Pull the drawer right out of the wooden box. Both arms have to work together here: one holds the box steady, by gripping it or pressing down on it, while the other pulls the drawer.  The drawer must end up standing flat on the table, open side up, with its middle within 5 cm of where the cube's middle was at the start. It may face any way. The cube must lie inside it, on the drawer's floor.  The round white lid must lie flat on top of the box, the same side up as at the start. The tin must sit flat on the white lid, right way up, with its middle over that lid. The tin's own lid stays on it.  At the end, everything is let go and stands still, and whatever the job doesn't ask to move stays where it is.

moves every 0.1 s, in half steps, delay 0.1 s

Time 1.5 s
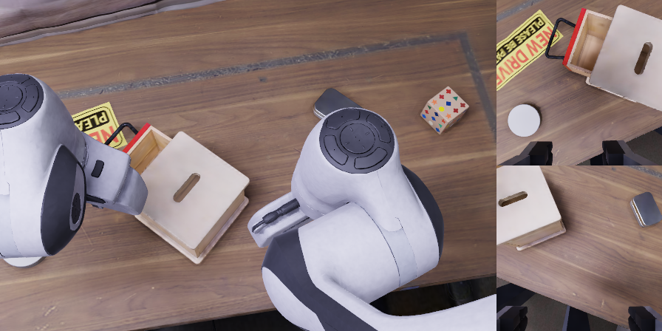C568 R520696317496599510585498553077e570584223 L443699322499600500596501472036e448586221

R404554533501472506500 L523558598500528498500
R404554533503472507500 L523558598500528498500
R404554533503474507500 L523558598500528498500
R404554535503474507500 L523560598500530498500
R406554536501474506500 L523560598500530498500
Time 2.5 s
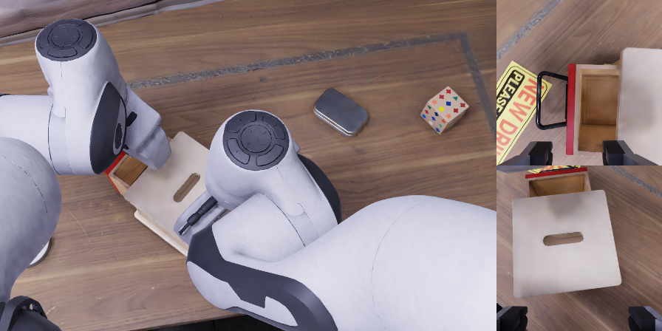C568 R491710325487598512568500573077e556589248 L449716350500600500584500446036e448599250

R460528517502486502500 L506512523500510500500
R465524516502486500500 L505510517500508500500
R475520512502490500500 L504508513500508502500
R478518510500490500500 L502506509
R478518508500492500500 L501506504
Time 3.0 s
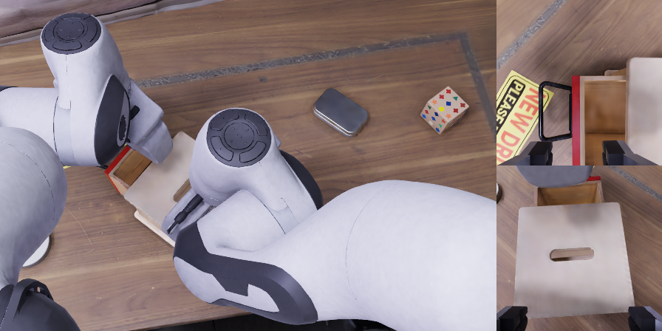C568 R486712327485598513564500577077e553591253 L449717353500600500582500443036e448601253

R478518508502490500500 L502504502
R476520508502490500500 L502504502
R478520508502490500500 L502504502
R482518507500492500500 L502504502
R487514506 L502504500
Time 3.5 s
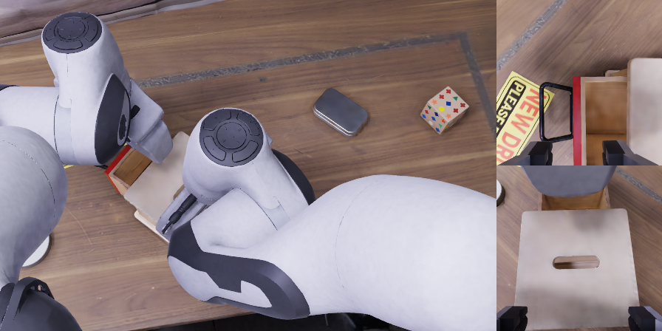C568 R484713328484598513562500578077e552592254 L449717353500600500582500443036e448601253

R491512504 L502504500
R493510503 L502504500
R493510503
R493510503
R495510503
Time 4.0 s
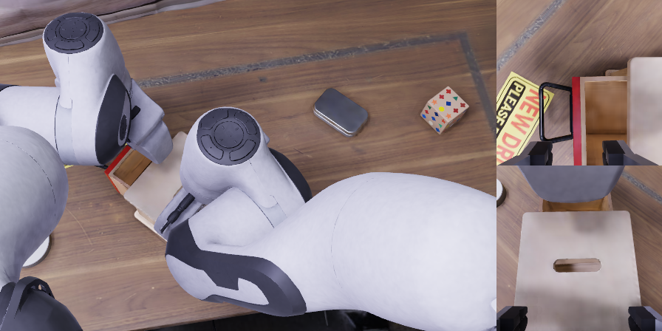C568 R483714328484598513561500579077e551593255 L449717353500600500582500442036e448601253

R495510503
R496508501
R496508501
R496506501
R496506501
R498506502
R498506502
R498506502
R498506502
R498506502
R498506502
R498506502
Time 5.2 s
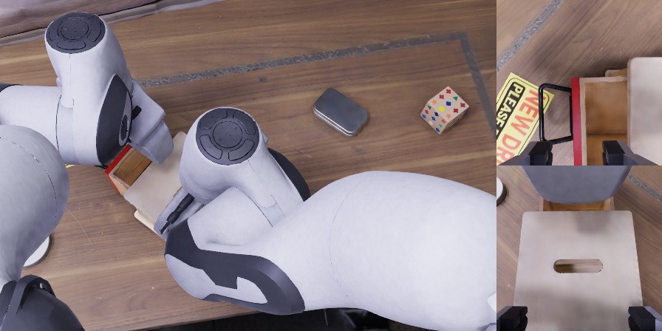C568 R483715328484598512560500580077e551593256 L449717353499600500581500442036e448601254

R498504502
hold
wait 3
R500512500 L500514500
R500524500 L500528500500498500500
R500536500 L502552500500496500500
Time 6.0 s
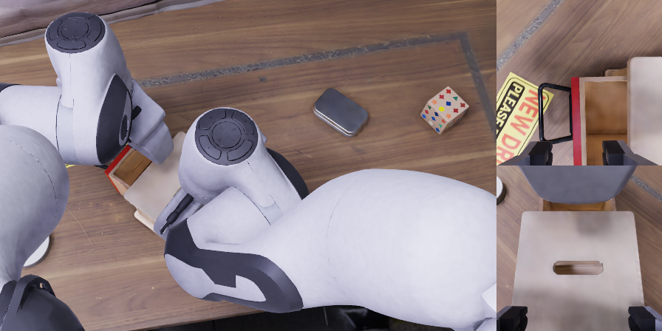C568 R482716329484598512560500580077e550594257 L449718353499600499581500442036e448602255

R500542498 L502572502
R502540500 L501574506
R502534500 L502568511504494499500
R504524503 L502552513506494499500
R503516505 L500536512506494499500
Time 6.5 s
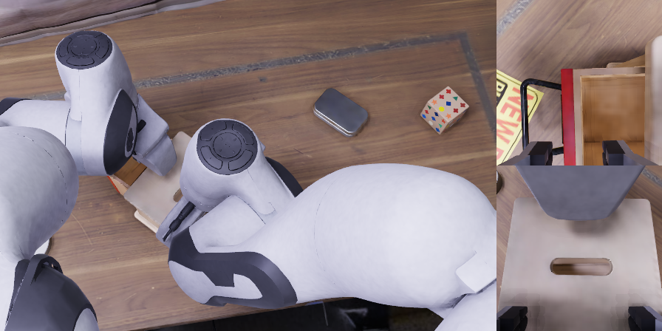C568 R482723328483598512559500581077e548596261 L450729351500600497581498442036e448606259

R501512504 L500526512506494499500
R501510504 L500520512506494501500
R501508504 L500514510506496501500
R502508502 L500510510506496501500
R504508503 L500508510506496501500
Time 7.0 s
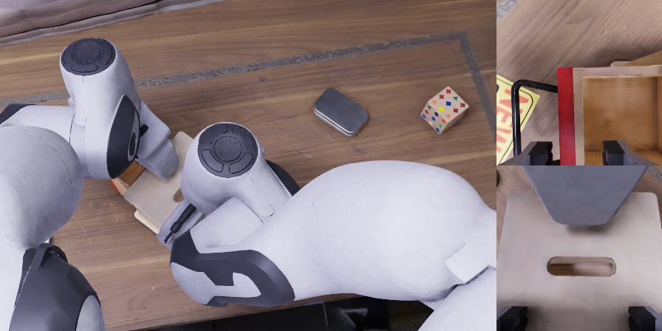C568 R482724328483598512558500581077e548597262 L450732352500600496581498442036e448608261

R504510503 L500506510508496501500
R504510503 L501506508508496501500
R504512503 L501506508506496501500
R504512503 L501506506506494501495
R504512503 L501506506506494501495
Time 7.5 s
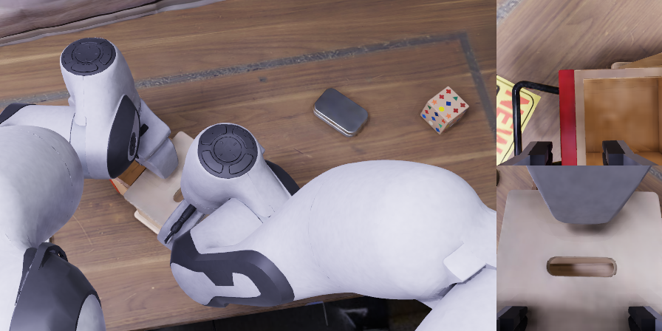C568 R482725328483598512558500581077e547597262 L450732352500600497581498442031e448608261

R504512503 L499506506506494501490
R504512503 L501506506506494501490
R504512503 L501506506506494501495
R504512503 L501506506506494501492
R504512503 L501506506506496501491
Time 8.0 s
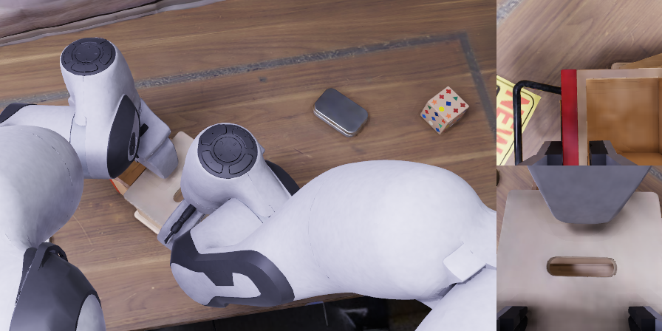C568 R482725328483598512558500581077e547597262 L450732352500600497581498442015e448608261

R504512503 L501506506506496501493
R504512503 L501508506506496501495
R504512503 L499508506506496501495
R504512503 L487504514506496501505
R504512503 L475502524506496501500
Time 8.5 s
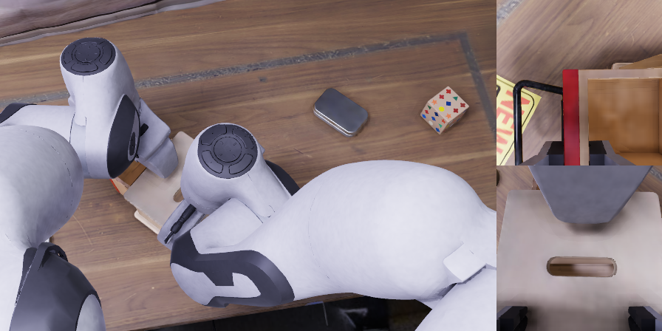C568 R482725328483598512558500581077e547597262 L449732353500600497581498442015e447609262

R504512503 L457500537506496501500
R504512503 L442502548504496501500
R504514503 L431502554
R504514501 L429502556
R504514501 L430502558
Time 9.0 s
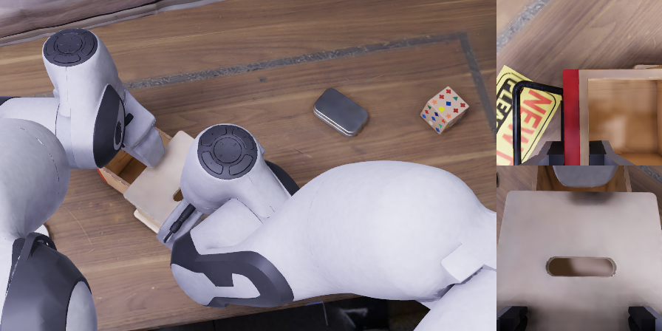C568 R482725329483598513559500581077e547597262 L441732359500600499583500444015e445611264

R504514501 L433502557
R504498499 L440494552
R504482499 L444484549
R510458502 L463456536
R515434505 L477428524
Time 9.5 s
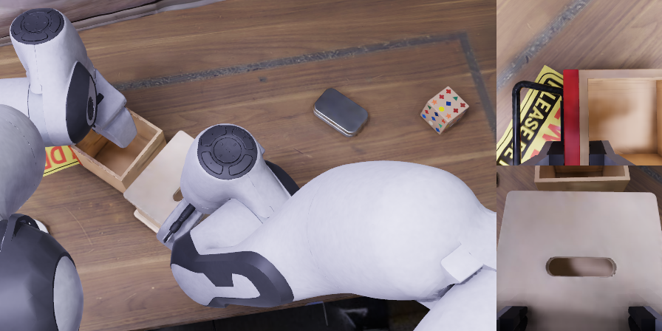C568 R482724329483598513559500581077e548597261 L429730367500600499583500445015e441615267

R525428507 L489406514
R535430507 L497390506
R555444510494504497500 L498380498
R572458515492504497500 L499378494
R588470518492504497500 L510380490
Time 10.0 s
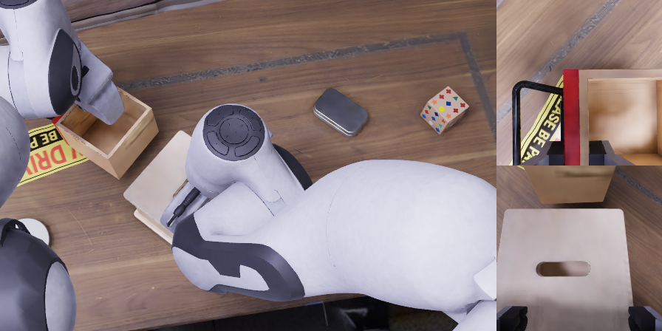C568 R488716334485598514562499579077e552594259 L428714370499600500583501445015e441611264

R598476522492504497500 L521386488
R602478521493504495500 L548406482
R602478519493504495500 L571422480
R601478517492504497500 L591448478
R601478517492504497500 L602468474
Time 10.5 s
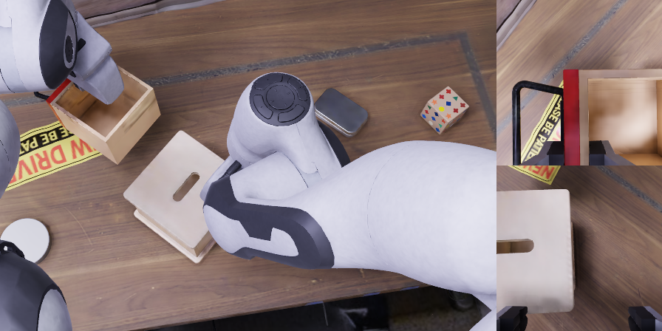C568 R505716343488599512565499576077e556594260 L437701370500600500582500442015e444606259

R599478516492504497500 L605480469
R599478516492504497500 L602486466
R596478518494504499500 L598486465
R594478519494504499500 L594484466
R594478521492504499500 L592484466
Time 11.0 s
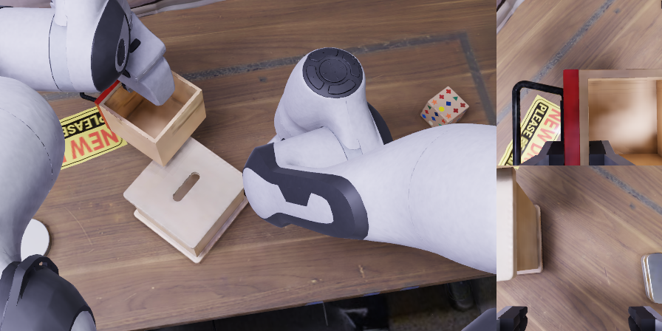C568 R521716349491599511568498573077e560593261 L455702368500600498582499442015e449605258

R591478523492504499500 L592482466
R589478527492504499500 L591482468
R586480528492504499500 L593482468
R586486530492504501500 L593484470
R586492532492502501500 L593484470
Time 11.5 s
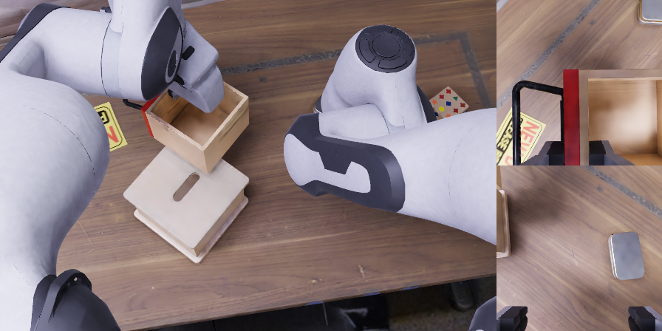C568 R538715356494599509571497570077e564594262 L473702365500600498582498442015e454604257

R585498536492502501500 L593486472
R583504538492504501500 L591486472
R583508538492504501500 L590486474
R580512539492504501500 L592488476
R580516539492502501500 L591490478
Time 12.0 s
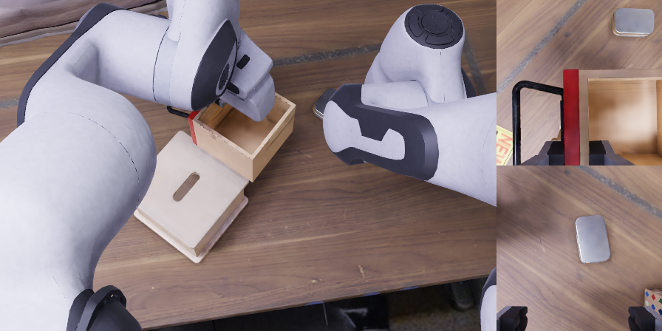C568 R555717363497600508574497567077e568596267 L490702362500600498582499442015e459604257

R580518539490502500500 L593490483
R580520539490502500500 L594496485
R580522541492502501500 L596500489
R578524541492502501500 L592514495
R578528541492502501500 L590526496
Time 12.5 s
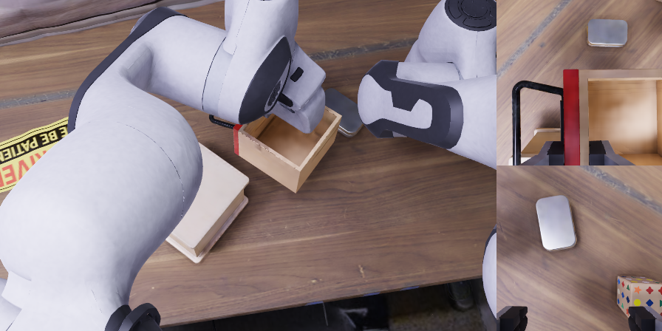C568 R571722370499600505576497565077e571601274 L508702358500600498582499442015e464606257

R576530540492502501500 L577546500
R576534540492502501500 L569560502
R574536540494502501500 L553574508504496499500
R566534539494502501500 L539576509506496499500
R549524529493502503500 L526558511507496497500
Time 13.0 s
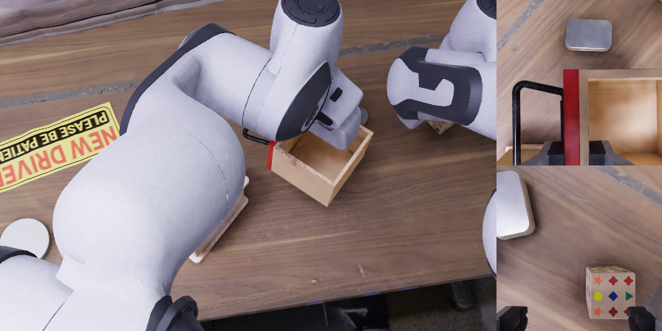C568 R586730377501600503578497562077e575608282 L519714356499600497582499442015e469611261

R533514522493500503500 L518548511506496499500
R521504518495498503500 L514536513504498499500
R514496513495498503500 L514528513506498499500
R512494510495498503500 L514524511506498499500
R511492506495498503500 L514520511506498499500
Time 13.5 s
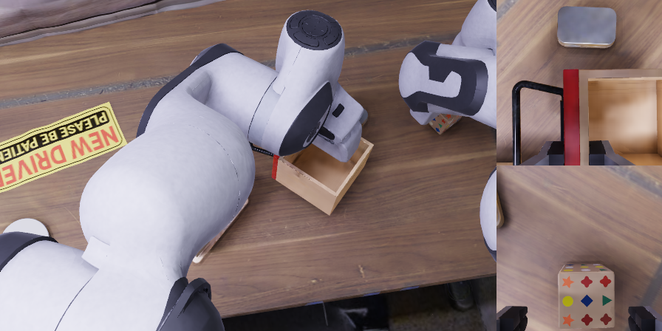C568 R591735380502600501579497561077e577612287 L520724356499600497582499442015e471616264

R509490504497498506500 L513512508506496499500
R506488501497498506500 L510508510506496499500
R504486499497498506500 L510508510506496499500
R500486500497498506500 L508508510506498499500
R498484500497498506500 L509512508
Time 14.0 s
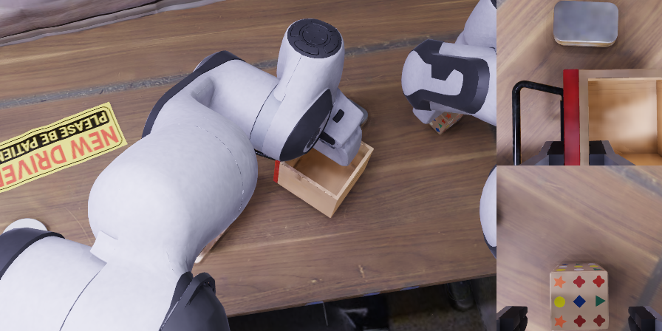C568 R592735381502600501579497561077e577613287 L521728356500600497582499442015e471618266

R498484500497498506500 L509510508
R498486500497498506500 L509504508
R498486498497498506500 L508500510
R498486498497498506500 L508494510506496501500
R498486498497498506500 L508492510506496501500
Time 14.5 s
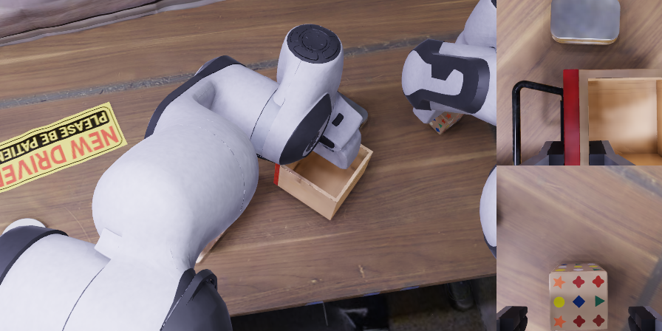C568 R592735381502600501579497561077e577613287 L521729356500600497582499442015e472619266

R498486498497498506500 L506492509506496501500
R498484498497498506500 L507492507
R498486500 L505494507
R496486499 L505494507
R494488499 L505494507
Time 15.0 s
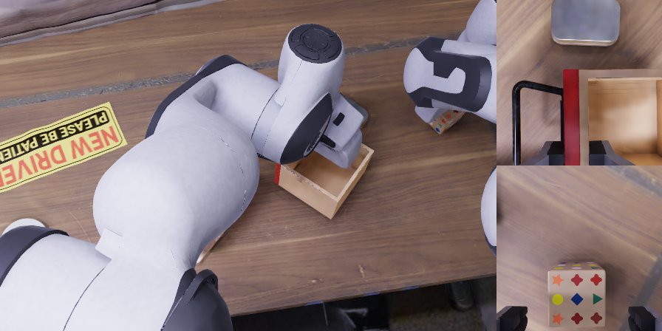C568 R593735381502600500579498562077e577613287 L521729356500600498582499443015e472619266

R492490497 L505494507
R492490497 L505494507
R492490497 L505494507
R492490497 L505494505
R492490497 L502496502
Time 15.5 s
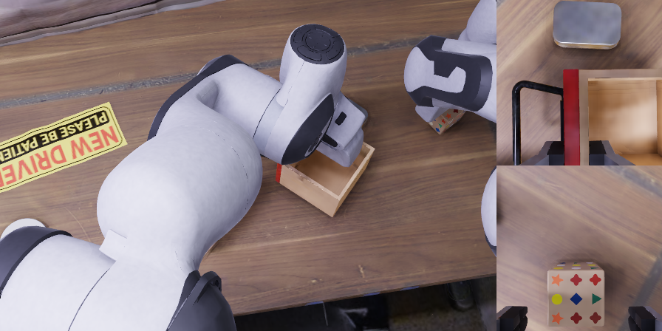C568 R592735381502600500579499562077e578613287 L522729357499600499583500444015e472619266

R494490497
R496490497
R498492498
R498494498
R499498496
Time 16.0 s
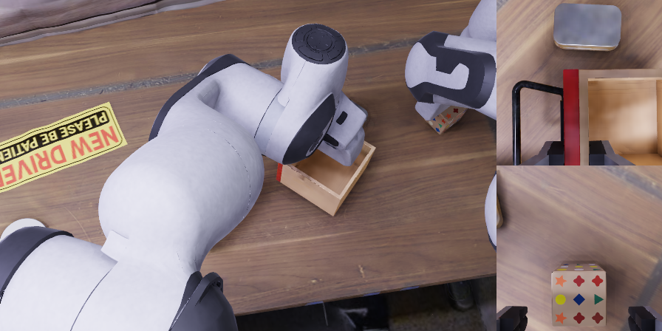C568 R592733381500600500579500562077e578613287 L522729357499600500583500444015e473619266

hold
R499502496
R501502496
R501502496
R501502496
R499502496
R500512502 L498508498
R498520510 L499516496
R498536510 L499526496
R500552512 L499534494
R500556512 L499534494
R501556514 L499532496
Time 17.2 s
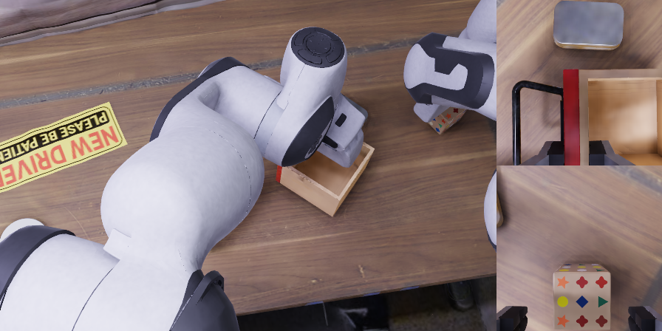C568 R591737380499600498579502562077e578614288 L522732357499600500583501444015e473620267

R503548517 L499526496
R503538519 L500522498
R503532519 L500516498
R503528519 L500512498
R503524517 L500510498498502500522
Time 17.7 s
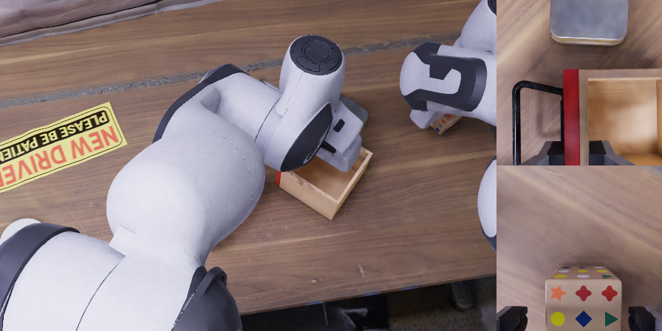C568 R591742381499600498579502562077e578617290 L522734357499600500583500444015e473621268

R503520517 L500510498498502500522
R503518515 L500510498498502500516
R501516514 L500510498
R501516514 L500510498
R501516514 L500508498
R501516514504502499495 L500508498
R503516515504502499495 L500508498
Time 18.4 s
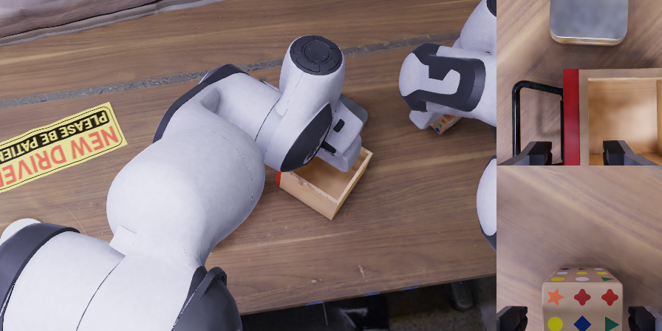C568 R591742381499600498579502562074e578618291 L522734357499600500583500444037e473621268

R502514513502500498493 L500508500
R502512511502500498493 L500506500
R502510511502500498493 L500506500
R502510509502500498493
R502510509502500498493
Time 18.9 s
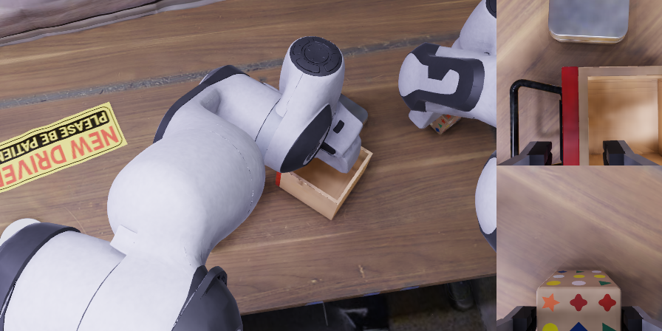C568 R591743381499600499579501562055e578618291 L522735356499600500583500444037e473622268

R501510508502500498493
R501512506502500498493
R501510506502500498495
R501510506502500498506
R501510506 L502486502
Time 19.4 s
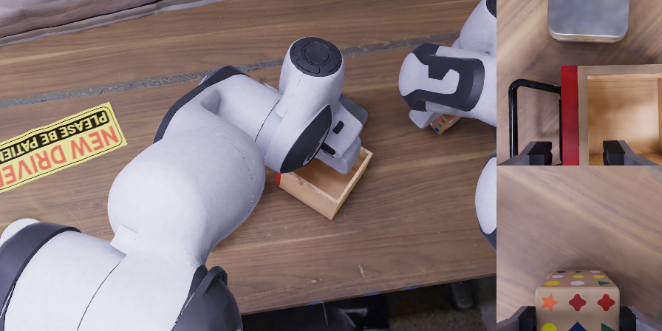C568 R591743382499600499579501561054e578619291 L522735356499600499582500443037e473621268

R501510506 L502470502
R501510506 L496442499
R501510506 L491418492500498500500
R501496504 L469410478498492500500
R499480504 L448410464496486499500
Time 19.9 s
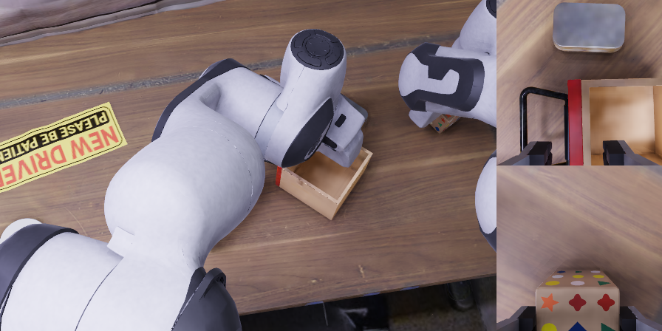C568 R592743382500600500579501562054e578618291 L522729359500600502582501443037e472619266

R494454499 L425428445494480499500
R491428496500502498500 L409448432494476501500
R476408485500506498500 L404462423494474501500
R464396473498510500500 L405468421494472499500
R451398456496514499500 L406470424496472499500
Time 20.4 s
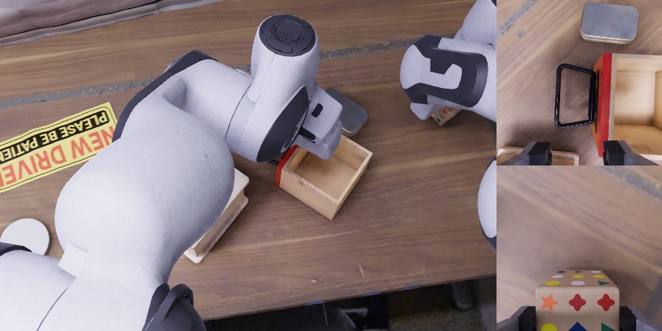C568 R590735385499600502579499561054e577615289 L509720354499600500587501451037e467610260

R441404442494516499500 L406470426500470498500
R435414433494518497500 L406472428500470498500
R434422427494518497500 L406474428502470498500
R433432425494520497500 L406476428502470498500
R433438421494522497500 L408476428502470498500
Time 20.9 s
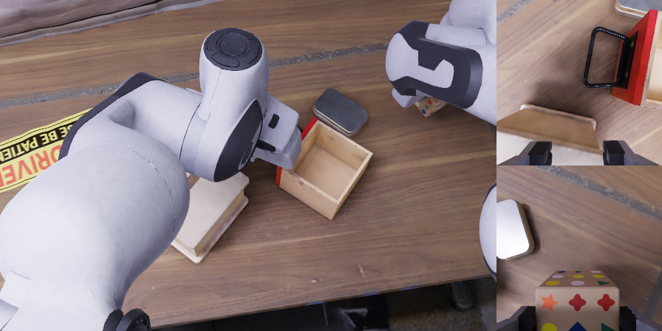C568 R576721379498600501585501553054e573605280 L490718345499600499594501465037e460601252

R433446421497522495500 L410478426502470498500
R432454418497522495500 L409478428502470498500
R430462418497524495500 L411480429502470498500
R430468418497524495500 L411480429502470498500
R431476420497524495500 L411482431502470498500
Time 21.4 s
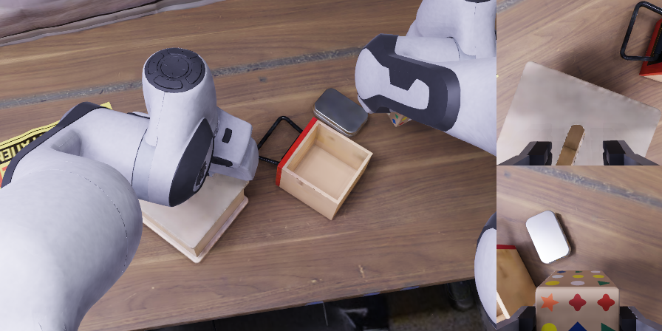C568 R563717370498600500590502544054e568599273 L476717338499600499597501477037e456596245

R431480422499524494500 L413482431503470496500
R433484425501522494500 L413484431503470496529
R430486426501522494500 L415486431503470496529
R430486426501522494500 L415488433502470498518
R430486426501524496500 L417490434502470498500
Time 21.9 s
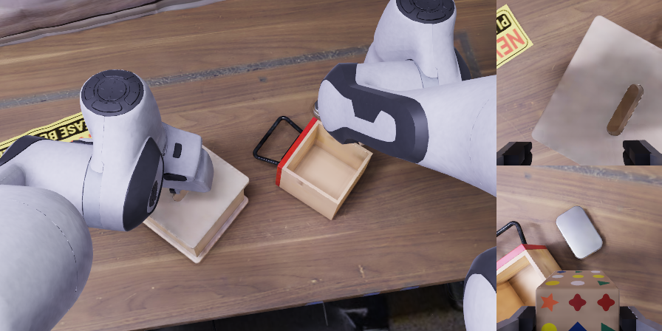C568 R548716361498600499595502532054e564596267 L459716329499600498600501491066e452592239

R432486428503522496500 L419494434504470499500
R434486429503522496500 L419498434505470497500
R446486437503520494500 L421504435505470497500
R459486446503516494500 L420510436503470496500
R481486460503512494500 L422516439502472498500
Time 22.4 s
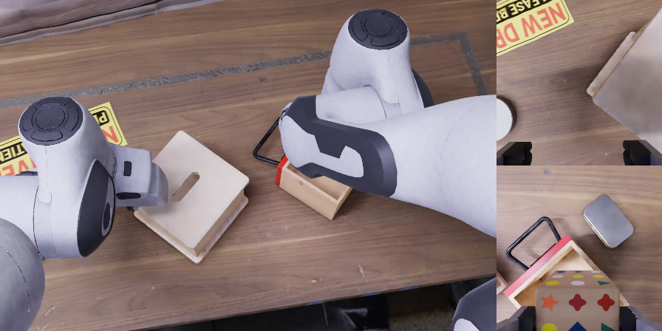C568 R534716352498600499598502521054e561594263 L441719320499600498600501507066e448590234

R498486469503508496500 L423520441502472498500
R506488477503506496500 L427526444504474499500
R510488479503504496500 L429530444504474499500
R510488479 L433538447502474498512
R510488479 L434546449503476496512
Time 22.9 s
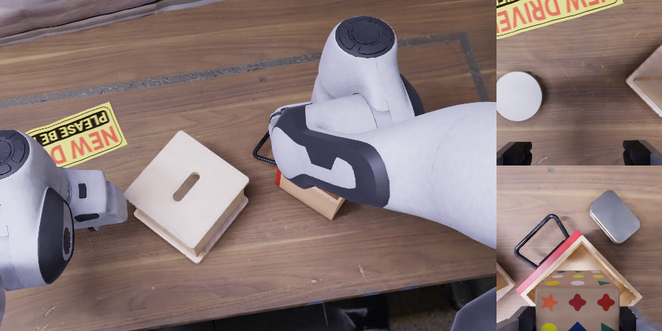C568 R533716351498600499598502520054e561594262 L426724312499600499598501521073e444591235

R510488479 L433554453502478498508
R510488479 L433558457502478498500
R510488481 L435562457502480498500
R506490487 L440558462502482498500
R503492492 L455546469502486498500
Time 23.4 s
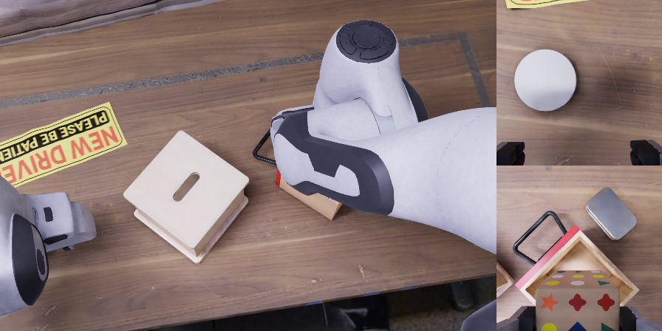C568 R534715349500600500598500518054e561593260 L415733306500600499595500532076e441593239

L466542477500488500500
L474538487502490500500
R499504504 L479534494502492500500
R499504504 L480532498502494498500
R499504504 L484528499502494498500
